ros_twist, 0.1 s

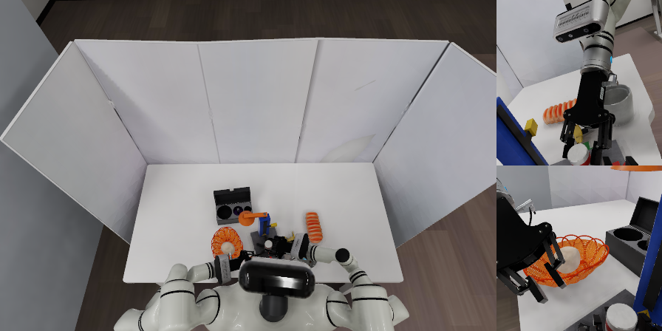R 280 -18 74, 29 80 -53, 94 -34 0, 45. L 216 40 106, 33 -85 -41, -90 -16 -40, 19. Camera -84 42 1311, 52 3 -85, 2 -100 -2

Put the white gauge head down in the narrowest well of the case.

right_twist: {linear: {x: -0.001, y: 0.006, z: -0.003}, angular: {x: 0.00, y: 0.00, z: 0.00}}
right_gripper: {position: 0.045}
left_twist: {linear: {x: 0.000, y: 0.000, z: 0.000}, angular: {x: 0.00, y: 0.00, z: 0.00}}
left_gripper: {position: 0.019}
